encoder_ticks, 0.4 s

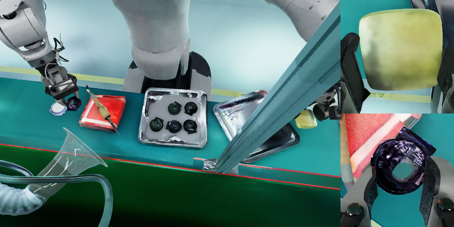R joints -115 -47 97 -138 -49 -14 76, 248 -245 103, 28 26 -93, 66 -75 -1, 38. L joints 123 -65 -137 -107 43 -26 -68, 192 561 76, 37 3 -93, 10 -99 1, 61. Camera 577 140 687, -48 -6 -88, -13 99 0
741,1509,3155,483,1486,1891,2914,38,3446,1311,491,836,2541,1757,1279,61

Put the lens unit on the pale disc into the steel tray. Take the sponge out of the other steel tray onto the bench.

1005,1556,2812,497,1478,1811,2962,0,3403,1422,489,1060,2545,1589,1366,20
